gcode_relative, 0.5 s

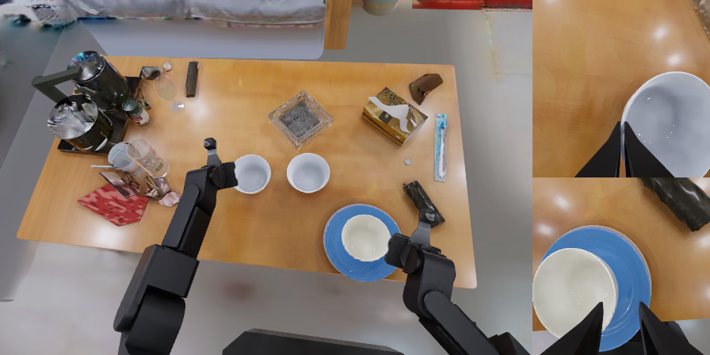R 556 -155 114, 42 11 -90, -18 -96 -20, 34. L 727 296 63, 45 -15 -88, 16 -96 24, 3. Base. Camera 385 51 932, 36 15 -92, 12 -99 -11

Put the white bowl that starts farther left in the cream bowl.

T1 G91 G1 X0.4 Y-77.3 Z28.9 A-1.0 B-1.9 C0.1 S35.6
T2 G91 G1 X-1.0 Y0.7 Z1.5 A0.0 B0.4 C0.4 S0.0
